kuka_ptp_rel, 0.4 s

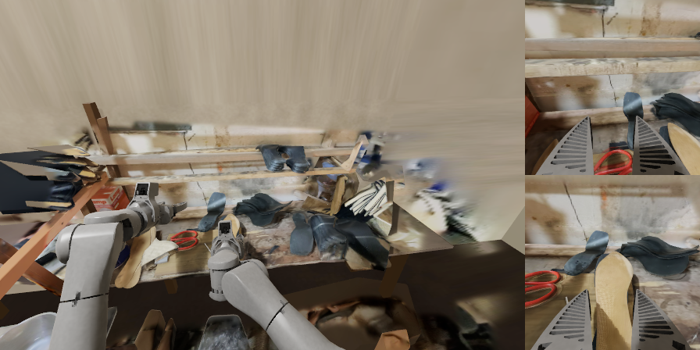R joints -35 12 -43 -81 23 -34 -45, 638 153 58, 85 12 -51, 14 -99 0, 76. L joints 44 8 -15 -123 4 65 -21, 675 349 188, 90 -1 -44, -1 -100 0, 72. Base. Camera 36 25 642, 89 0 -46, 0 -100 -1

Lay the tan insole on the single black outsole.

R: PTP_REL {A1 -5.02, A2 -2.70, A3 -1.73, A4 -19.65, A5 0.35, A6 -10.31, A7 -5.79}
R: GRIP(77.6)
L: GRIP(73.7)
